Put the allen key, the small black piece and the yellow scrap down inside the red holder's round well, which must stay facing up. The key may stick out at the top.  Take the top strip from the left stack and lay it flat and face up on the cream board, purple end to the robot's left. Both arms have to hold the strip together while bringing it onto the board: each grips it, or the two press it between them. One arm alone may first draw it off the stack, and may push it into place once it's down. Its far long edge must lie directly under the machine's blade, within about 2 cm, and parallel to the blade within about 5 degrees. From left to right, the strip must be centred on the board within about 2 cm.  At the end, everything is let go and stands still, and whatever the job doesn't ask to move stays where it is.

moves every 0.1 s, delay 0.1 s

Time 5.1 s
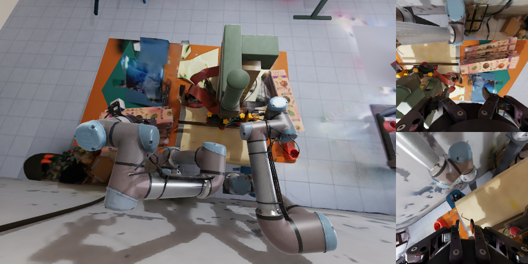C573 R598721308516596477423527558031 L433655315505587549400500510087

R545587502509532503500
R550594494510535503500
R553598485511537502500
R554599475512538502500
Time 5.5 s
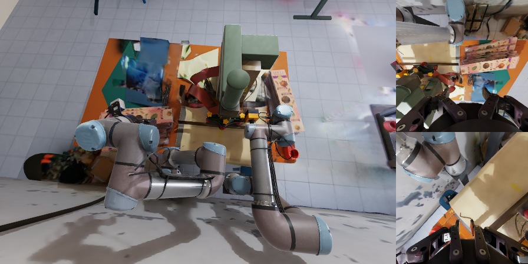C573 R608741309508598481440520578031 L433655315505587549400500510087

R552597465512538502500
R548592456512537501500
R542585450511536501500
R536576447510533501500
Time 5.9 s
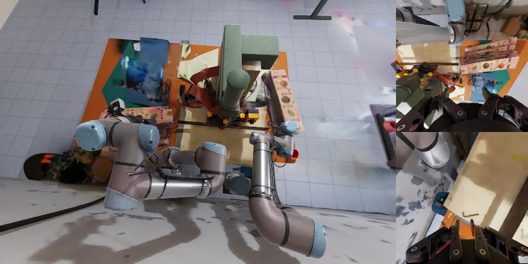C573 R620764302502599489467511594031 L433655315505587549400500510087

R528566447509530501500
R521555451508526500500
R515544458506521500500
R510531468505516500500
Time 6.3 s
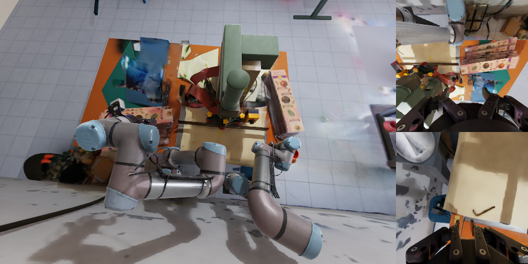C573 R627781290500600497492503600031 L433655315505587549400500510087

R506520478503510500500
R503511487502506500500
R501506492501503500500
R500503496
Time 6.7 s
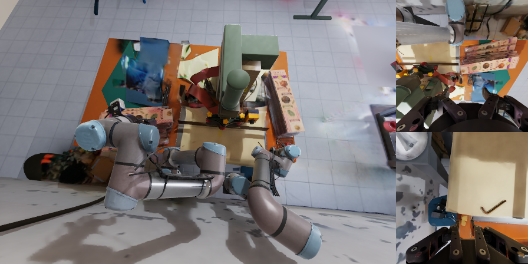C573 R629787284500600500503500600031 L433655315505587549400500510087

R500502497
R500501498
hold
hold
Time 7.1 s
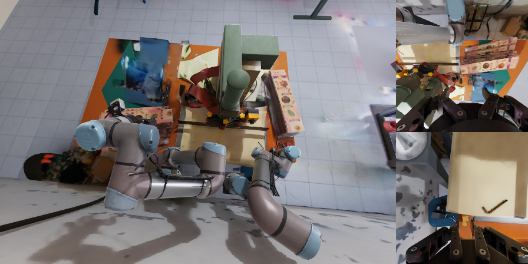C573 R629787283500600500504500600031 L433655315505587549400500510087

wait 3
R500502501
R500505501
R500507502
R500508502500499500500
R500508502
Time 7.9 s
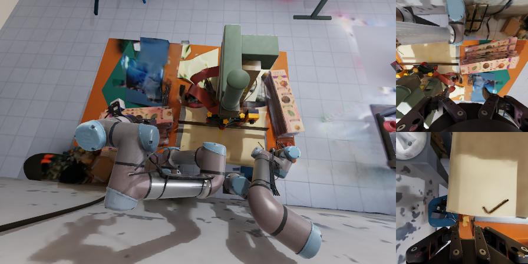C573 R629788283500600500504500600031 L433655315505587549400500510087

R500508501
R500506501
R500506501
R500505501
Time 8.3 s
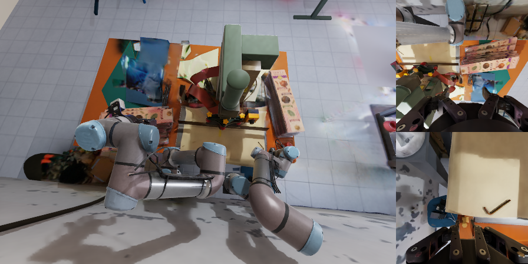C573 R629790283500600500503500600031 L433655315505587549400500510087

R500505501
R500505500
R500505500
R500505500
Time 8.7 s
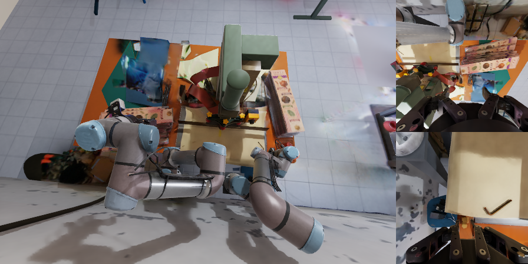C573 R629791283500600500503500600031 L433655315505587549400500510087

R500505500
R500504500
R500504500
R500504500
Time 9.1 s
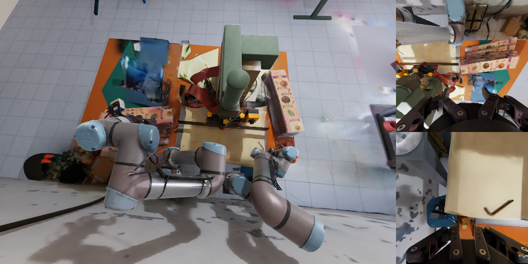C573 R629792283500600500503500600031 L433655315505587549400500510087

R500504500
R500504500
R500504500
R500503500
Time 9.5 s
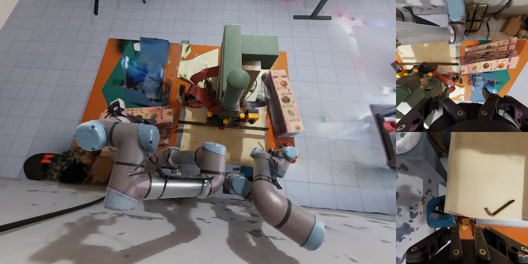C573 R629793283500600500503500600031 L433655315505587549400500510087

R500502500
hold
hold
hold
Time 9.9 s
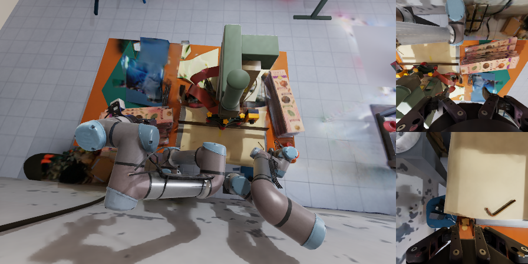C573 R629794283500600500503500600031 L433655315505587549400500510087

hold
hold
hold
hold
hold
R500501499
hold
hold
hold
hold
hold
hold
R500501501
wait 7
R500500500
R500501500
hold
hold
hold
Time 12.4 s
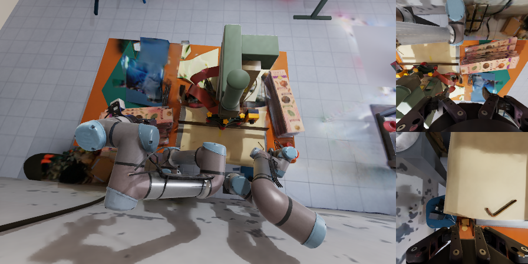C573 R629795283500600500503500600031 L433655315505587549400500510087

hold
hold
hold
R500501499
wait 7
R500501500
hold
hold
hold
hold
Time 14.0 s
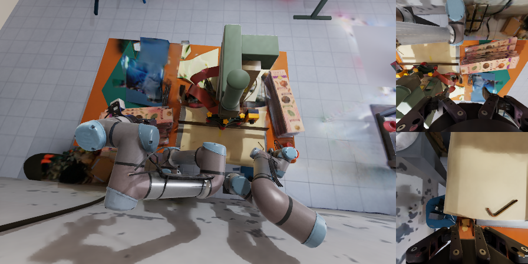C573 R629795283500600500503500600031 L433655315505587549400500510087

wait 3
R499500500499499500493
R499499500499499500493
R499499500499499500493
hold
R499497499
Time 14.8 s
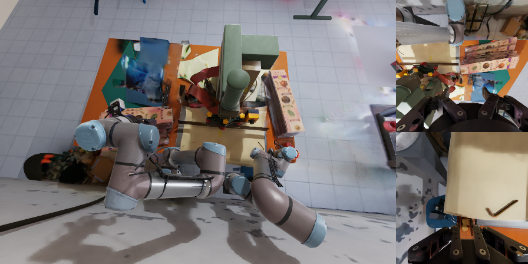C573 R629795283500600500502500600025 L433655315505587549400500510087

R500497500
R500497500
R500497500
R501498501
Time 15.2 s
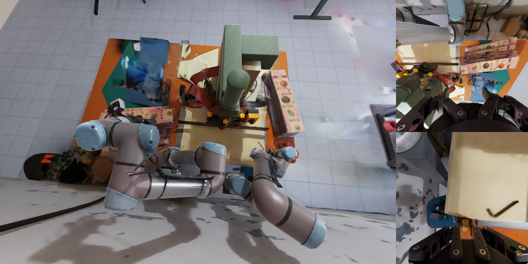C573 R629795283500600499502501600024 L433655315505587549400500510087

R501498501
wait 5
R500501501
R500502501
R500502502
R500502502
hold
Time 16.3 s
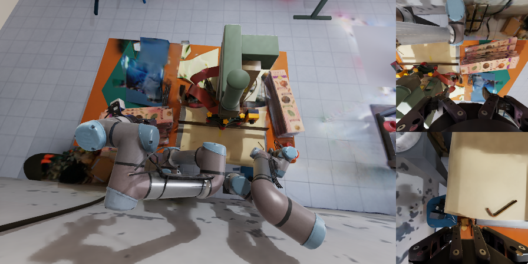C573 R629794283500600500502500600024 L433655315505587549400500510087

hold
hold
hold
hold
hold
hold
R499500499
R499501499
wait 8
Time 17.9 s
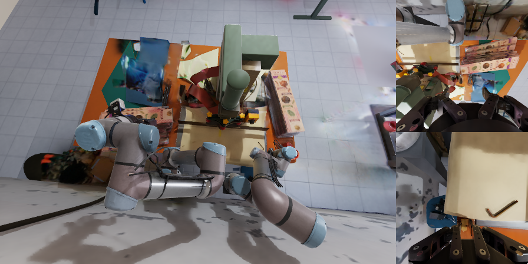C573 R629795283500600500502500600024 L433655315505587549400500510087

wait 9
R501500501500500500476
R501500501500500500476
R501500501500500500476
hold
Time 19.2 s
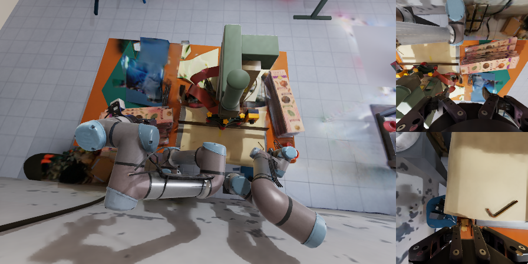C573 R629795283500600500502500600022 L433655315505587549400500510087

R500500500500500500481
R500500500500500500481
R500500499500500500481
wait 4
R499493500
R499485500
R499472500
R500462501
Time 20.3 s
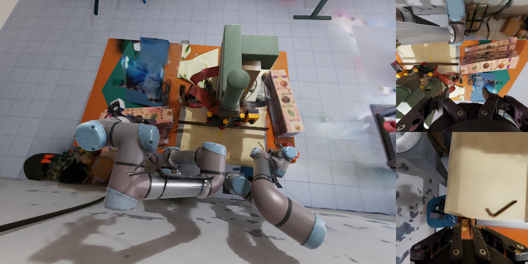C573 R629793283500600500502500600020 L433655315505587549400500510087

R500451501
R500444501
R511444503
R522446504
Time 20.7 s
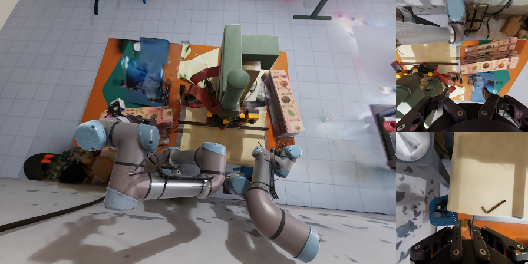C573 R629783283500600500502500600020 L433655315505587549400500510087

R521460504
R517473503
R510484502
R505492501
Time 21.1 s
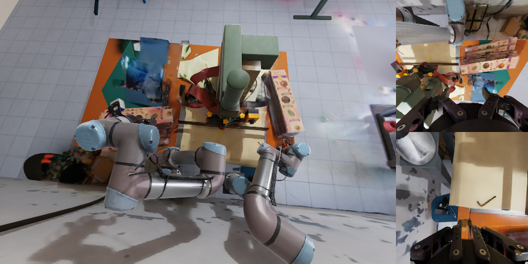C573 R634773284500600500502500600020 L433655315505587549400500510087

R503496501
R501498501
hold
hold
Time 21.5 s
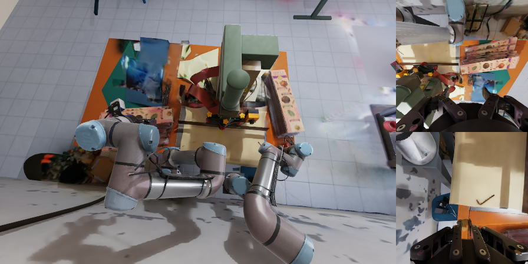C573 R635771284500600500502500600020 L433655315505587549400500510087

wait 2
R507500503
R528499510
R558500518
R589504523
R611512523
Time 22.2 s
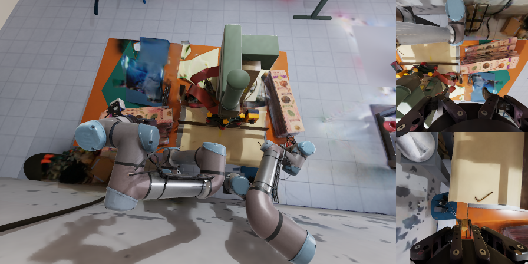C573 R640771286500600500502500600020 L433655315505587549400500510087

R617519517
R601521510
R572517504
R545512500
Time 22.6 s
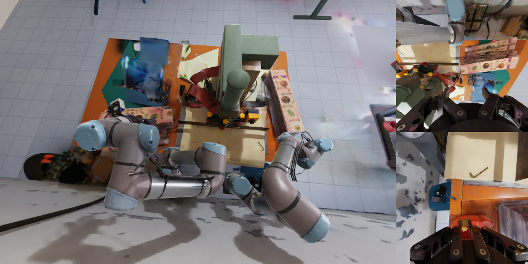C573 R666774291500600500502500600020 L433655315505587549400500510087

R524507499
R512504499
R506502499
R503501500
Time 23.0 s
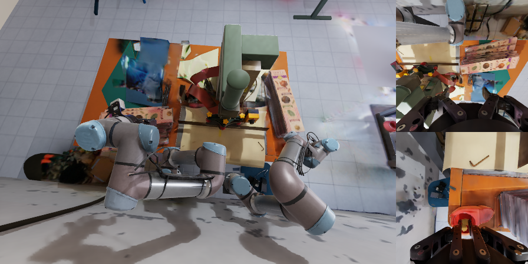C573 R674776290500600500502500600020 L433655315505587549400500510087

R502501500
hold
hold
hold
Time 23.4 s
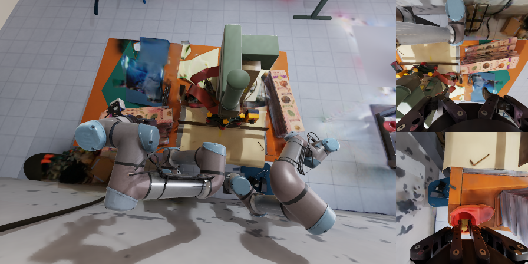C573 R675776290500600500502500600020 L433655315505587549400500510087

hold
R499504499
R499509498
R498515498
R498521497
R499523498
R499520498
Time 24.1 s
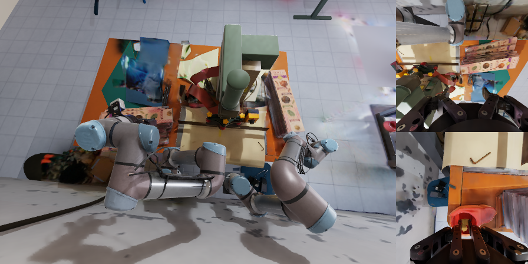C573 R675779290500600500502500600020 L433655315505587549400500510087

R499520499
R499520499
R499517499
R499515499
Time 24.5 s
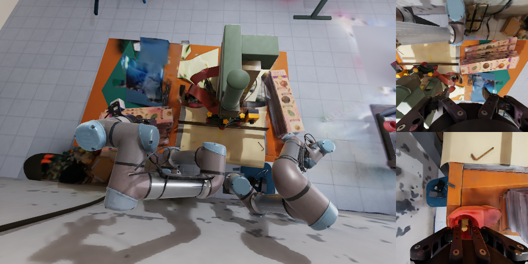C573 R675784290500600500502500600020 L433655315505587549400500510087

R499511499
R499507499
R499504499500500501514
R499502499500500501507
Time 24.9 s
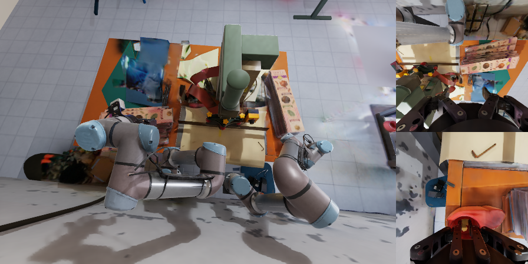C573 R675787290500600500502500600020 L433655315505587549400500510087

R499502499500500501507
R499501500500500500507
hold
hold
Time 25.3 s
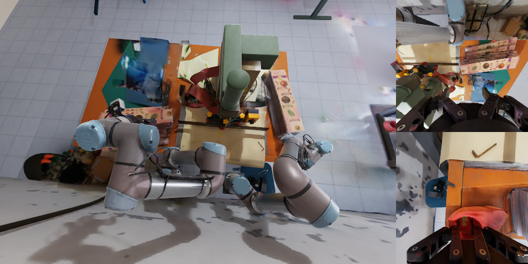C573 R675787290500600500502500600027 L433655315505587549400500510087

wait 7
R500494500
R500488500
R500469500
R500452500
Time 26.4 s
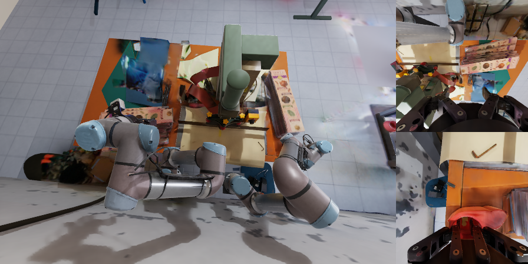C573 R674786290500600500502500600026 L433655315505587549400500510087

R500434500
R500422500
R500437500
R500455500
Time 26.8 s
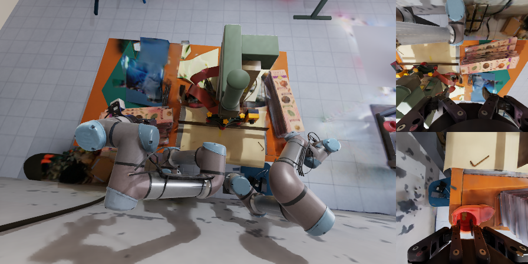C573 R674772290500600500502500600026 L433655315505587549400500510087

R500474500
R500486500
R500494500
hold
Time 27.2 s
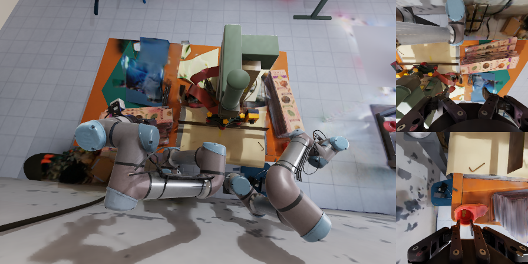C573 R674763290500600500502500600026 L433655315505587549400500510087

R500504500
R500505500
R500505500
R500506500
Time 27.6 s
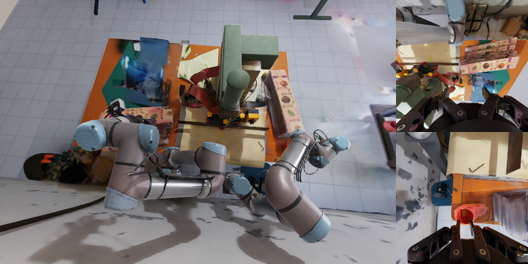C573 R674762290501600500502500600026 L433655315505587549400500510087

R500505500
R500503500
hold
hold
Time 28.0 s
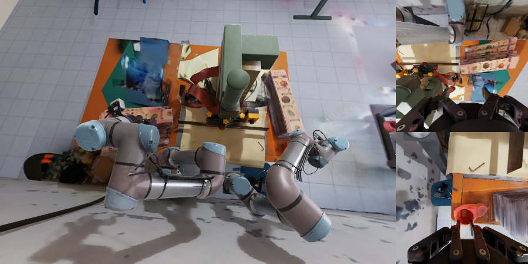C573 R674763290500600500502500600026 L433655315505587549400500510087

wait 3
R499500500500499500500
R495503499500494500500
R489507498500487500500
R481513497500479500500
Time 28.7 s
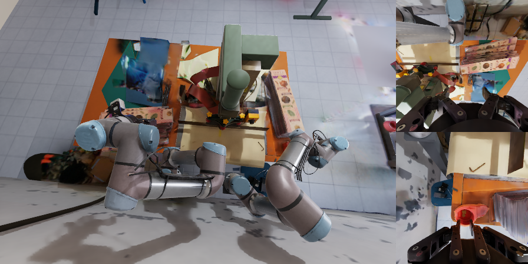C573 R674764290500600499500501600026 L433655315505587549400500510087

R474518496501471500500
R467523494501464500500
R462527491501458500500
R458530489500453500500
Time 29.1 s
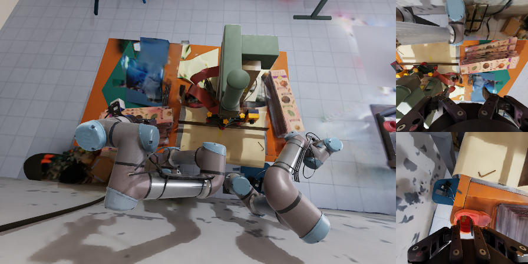C573 R668768289500600500479500598026 L433655315505587549400500510087

R456531487500451500500
R455531485500450500500
R456530484500451500500
R459528484500454500500
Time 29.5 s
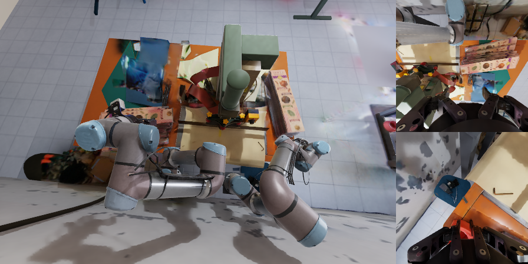C573 R658775286499600500442500582026 L433655315505587549400500510087

R464525485500459499500
R470521487500466499500
R478515490500475499500
R486510493500484500500
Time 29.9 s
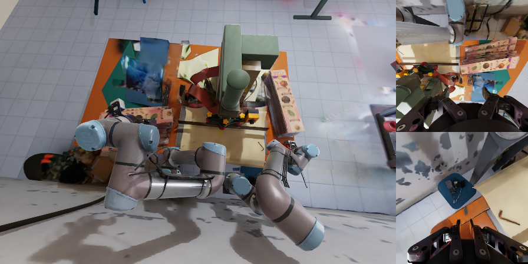C573 R649781283500600500418500557026 L433655315505587549400500510087

R492505496500491500500
R496503498500495500500
R498501499
hold
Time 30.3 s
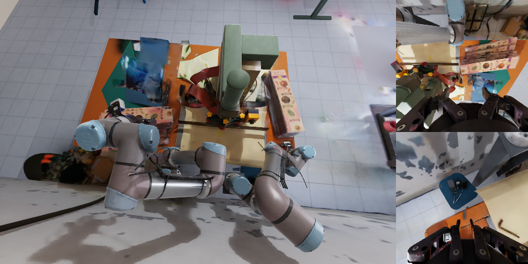C573 R646783281500600500412500548026 L433655315505587549400500510087

hold
hold
hold
hold
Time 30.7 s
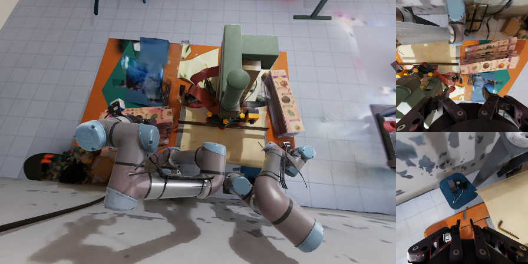C573 R646783281500600500412500547026 L433655315505587549400500510087

R500504499
R499508497
R499512496
R498514495
R498514495
R498514495
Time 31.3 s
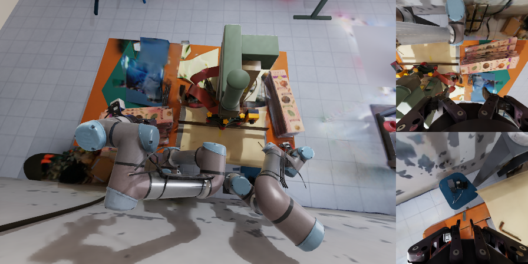C573 R646785281500600500412500547026 L433655315505587549400500510087

R498513495
R498512496
R499511496
R499510496
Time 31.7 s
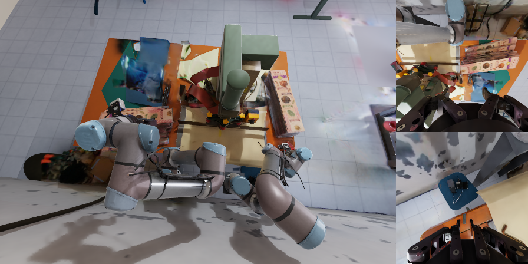C573 R645788280500600500412500547026 L433655315505587549400500510087

R499509497
R499508497
R499506497
R499506498
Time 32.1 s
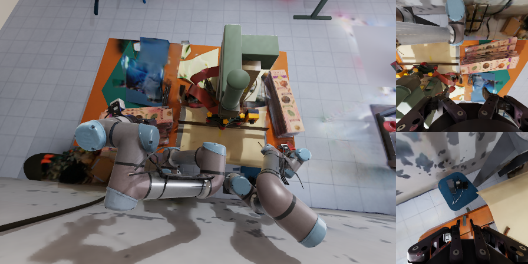C573 R645790279500600500412500547026 L433655315505587549400500510087

R500506498
R500506499
R500506499
R500505499
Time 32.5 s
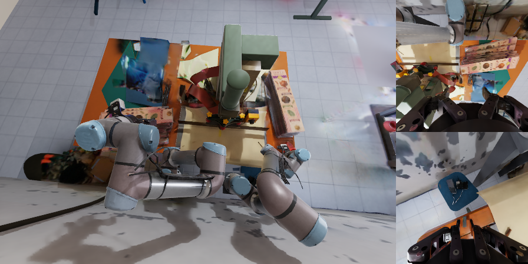C573 R645791279500600500412500547026 L433655315505587549400500510087

R500505499
R500505499
R500505499
R500505499
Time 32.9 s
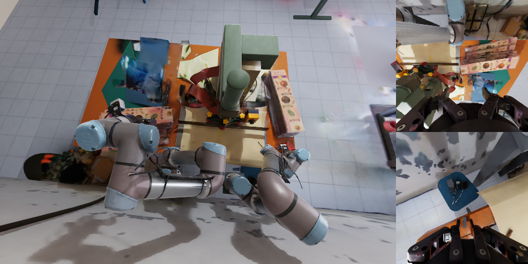C573 R645792279500600500412500547026 L433655315505587549400500510087

R500505499
R500505499
R500505499
R500505499
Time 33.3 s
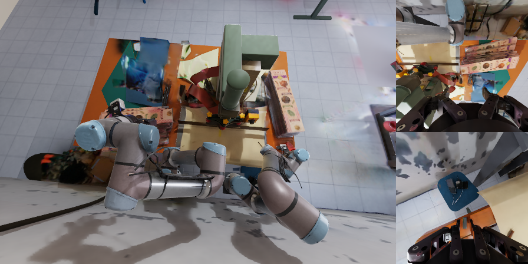C573 R645793279500600500412500547026 L433655315505587549400500510087

R500504499
R500503499
R500502499
hold
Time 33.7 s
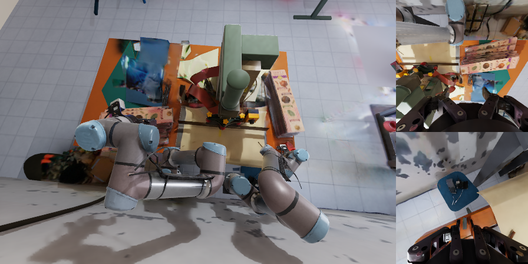C573 R645794279500600500412500547026 L433655315505587549400500510087

hold
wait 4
R500500500500500500474
R500500501500500500474
R500500501500500500474
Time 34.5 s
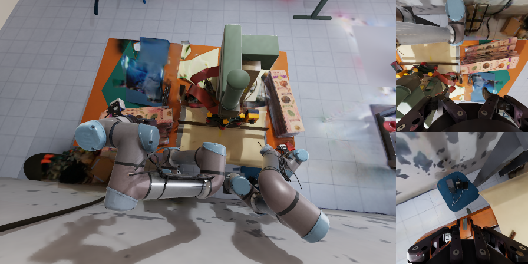C573 R645795279500600500412500547026 L433655315505587549400500510087

hold
R500500500500500500487
R500500500500500500491
R500500500500500500491
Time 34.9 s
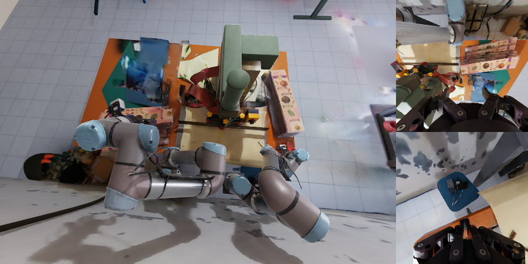C573 R645795279500600500412500547010 L433655315505587549400500510087

R500500500500500500491
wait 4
R500492500
R500485500
R500473500
R501463501
R501454501
R501447501
